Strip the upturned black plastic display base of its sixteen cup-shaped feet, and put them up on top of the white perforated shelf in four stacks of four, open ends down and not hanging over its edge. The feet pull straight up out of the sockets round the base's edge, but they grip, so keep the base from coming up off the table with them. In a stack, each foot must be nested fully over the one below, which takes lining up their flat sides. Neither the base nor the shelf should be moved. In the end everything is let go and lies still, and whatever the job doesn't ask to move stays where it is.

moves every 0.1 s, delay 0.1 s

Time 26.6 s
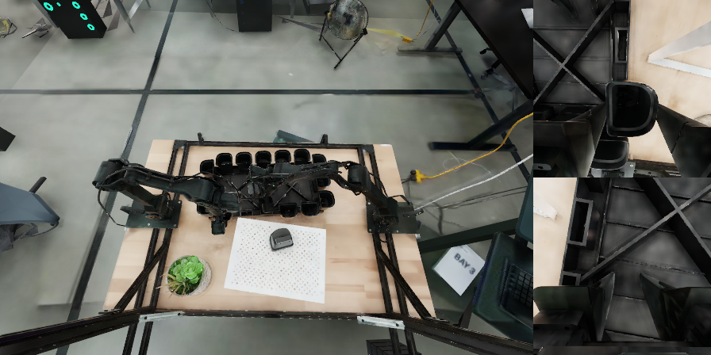C564 R491735335464593492479501598036 L458718311507600500507500400061

R509515499500500495500 L501496499
R509515499499500496500 L501492500500500499490
R507513499499500496500 L501487500
R507513499500500496500 L501481500
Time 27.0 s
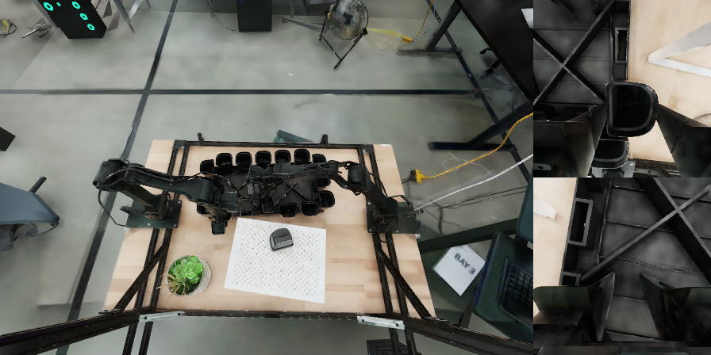C564 R491735335464593492479501598036 L458716311507600500507500400061

R505511499500500497500 L500475500
R504509499 L500471500
R499497500500499500500 L500470500
R495487501500500503500 L500469500
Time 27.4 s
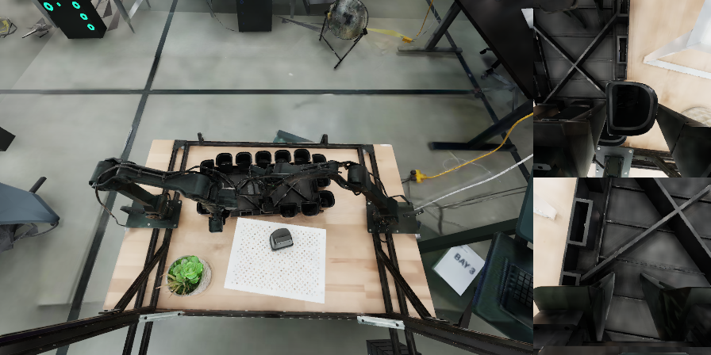C564 R491735335465593492479501598036 L458706311507600500507500400061

R497477500 L503467503495497496490
R500468500 L506465505491495492490
R504460497505495505500 L511464507486492487490
R509459494510490510500 L514465508483490485490
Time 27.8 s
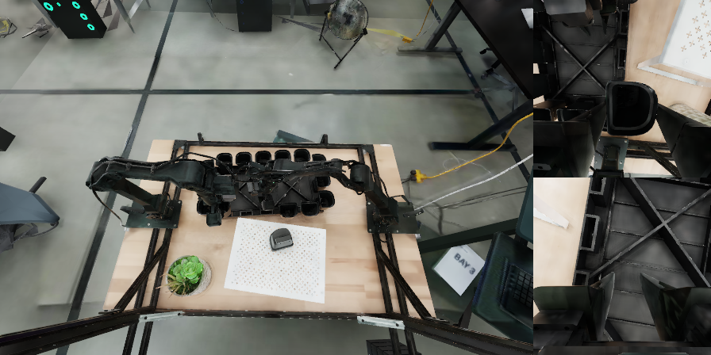C564 R492724334463592492478499597036 L460693313517598490513488402061

R514458490515485515500 L520466508479488482490
R517457487519483517500 L524467506478488480490
R519455485521481521500 L529470504476488480490
R522455483523480523500 L532471502475489480490
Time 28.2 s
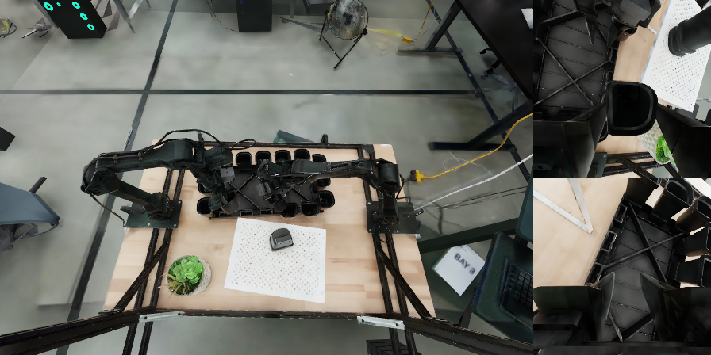C564 R496708330446584502461473588036 L468682315540586469522458412061

R525456482524479524500 L534474502474490480490
R526456481525479525500 L535475502473491481490
R526457481525480526500 L535477501473492482490
R527458480525480526500 L534478501473494483490
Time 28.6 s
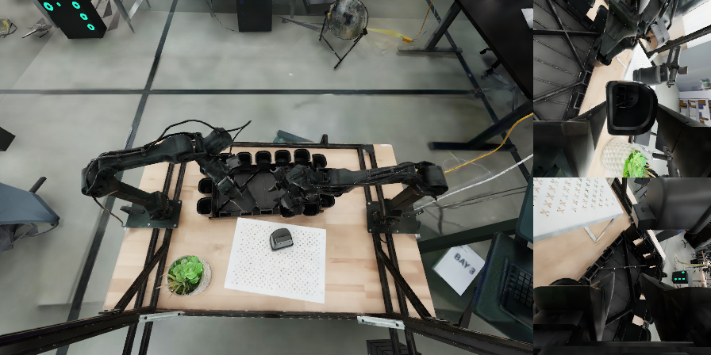C564 R507687321417556506456428553036 L483671316567553448517420442061

R527460480524481526500 L532480501475496485490
R526463480524481526500 L530481502476497487490
R524466481523483525500 L527483502478498488490
R522469482522484523500 L525485502480499490490
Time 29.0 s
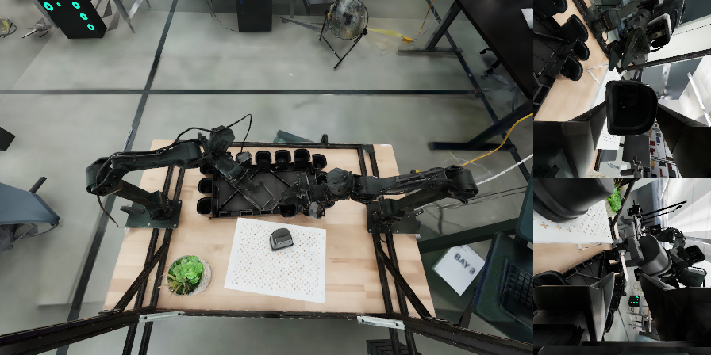C564 R516672312403523495476404514036 L496664317577520439504404474061

R518476485518487519500 L520488502484500492490
R514481488515489516500 L516490502487500493490
R507491494508495508500 L508494501493500496490
R503498498503499503500 L502498500
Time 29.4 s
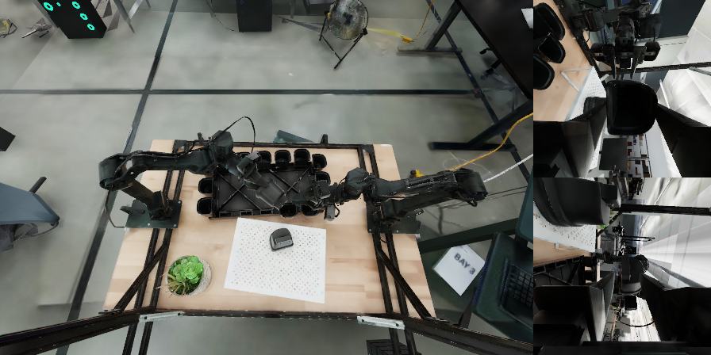C564 R522663307402505483497400491036 L502661317578501438496400493061

R500501500
hold
hold
hold
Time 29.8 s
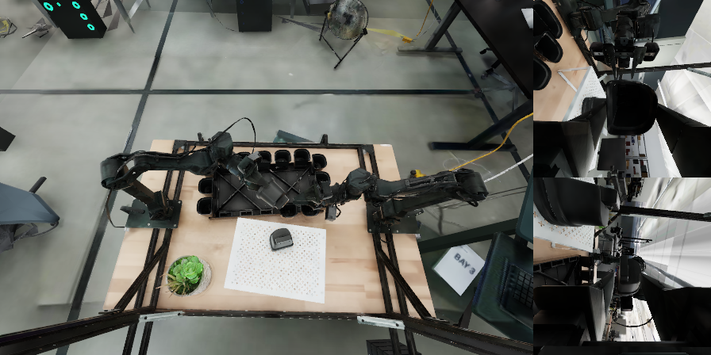C564 R522664307401505484497400491036 L502661317578502438496400492061

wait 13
R494501498
R487501497
R480501495500499499500
R476501494
R480500496
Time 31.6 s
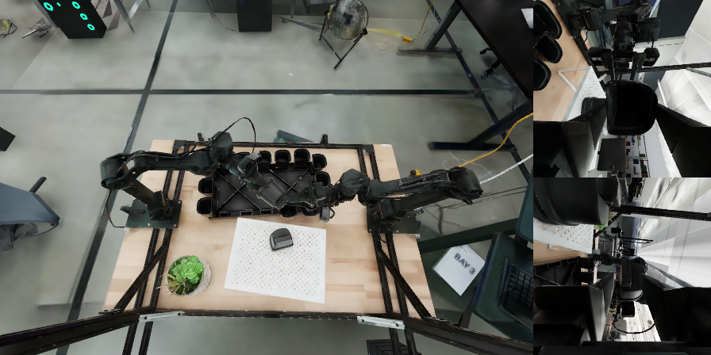C564 R516664306402506483496401491036 L502661317578502438496400492061

R486501497
R493499498500500500464
R498500500500500500464
R500500501500500500477
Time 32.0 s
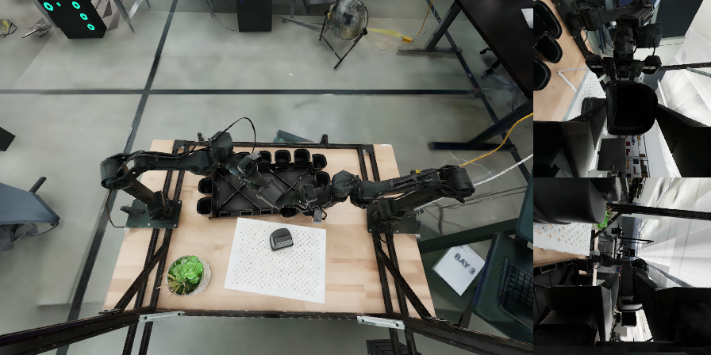C564 R511665305402506483496401491011 L502661317578502438496400492061

R499500500500500500490
R499500500500500500490 L500499500500500500519
R499500500500500500490 L500500501500500500519
R501500499 L498500503500500500515
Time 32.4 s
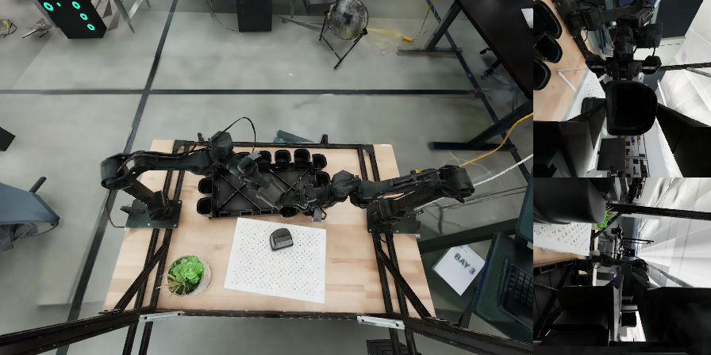C564 R511665305402506483496401491011 L502661317578502438496400492070

R502500500 L496501504
R503501497 L490500508
R505500495 L486501510
R504498493493502496490 L480509509500497507500
